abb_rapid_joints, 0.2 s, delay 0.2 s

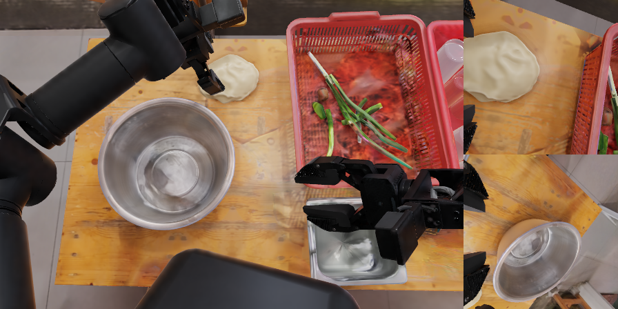R joints 51 -80 -38 -148 -17 1 43, 271 -101 203, 13 76 -63, 80 29 52, 47. L joints -75 24 -73 -78 17 60 -57, 574 60 89, 13 -34 -93, -97 -24 -5, 75. Camera 142 6 852, 29 2 -96, 1 -100 -2
T_ROB_R: MoveAbsJ [51.5,-79.6,-38.3,-147.7,-16.6,1.4,42.8], vmax, fine, tool0;
T_ROB_R: g_MoveTo 46.7;
T_ROB_L: MoveAbsJ [-75.4,24.2,-73.4,-78.3,17.0,59.6,-56.8], vmax, fine, tool0;
T_ROB_L: g_MoveTo 74.8;

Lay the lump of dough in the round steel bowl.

T_ROB_R: g_MoveTo 47.4;
T_ROB_L: MoveAbsJ [-76.2,21.7,-74.8,-74.3,16.0,58.8,-57.6], vmax, fine, tool0;
T_ROB_L: g_MoveTo 82.4;
